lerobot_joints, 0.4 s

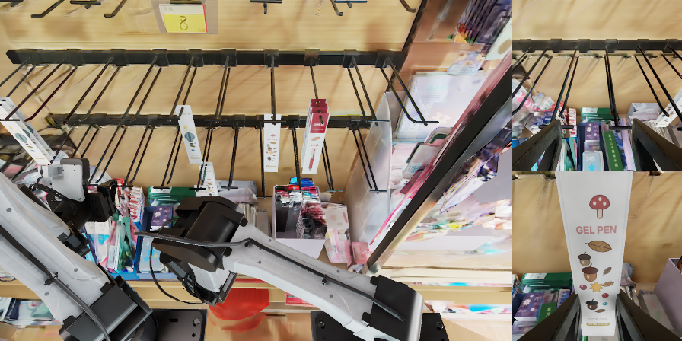R joints 66 177 77 71 63 26, 314 145 323, 98 0 -22, 0 -100 0, 32. L joints 51 114 14 69 46 23, 288 351 521, 93 0 -36, 1 -100 1, 62. Camera -82 -1 1051, 61 2 -79, 2 -100 -1
{"right_j1.pos": 65.8, "right_j2.pos": 176.8, "right_j3.pos": 77.4, "right_j4.pos": 70.7, "right_j5.pos": 63.1, "right_j6.pos": 26.3, "right_grip.pos": 33, "left_j1.pos": 50.5, "left_j2.pos": 114.1, "left_j3.pos": 14.1, "left_j4.pos": 68.6, "left_j5.pos": 46.0, "left_j6.pos": 23.2, "left_grip.pos": 63}

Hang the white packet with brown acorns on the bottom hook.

{"right_j1.pos": 65.2, "right_j2.pos": 177.1, "right_j3.pos": 77.9, "right_j4.pos": 70.8, "right_j5.pos": 62.5, "right_j6.pos": 25.6, "right_grip.pos": 0, "left_j1.pos": 50.5, "left_j2.pos": 114.1, "left_j3.pos": 14.1, "left_j4.pos": 68.6, "left_j5.pos": 46.0, "left_j6.pos": 23.2, "left_grip.pos": 63}
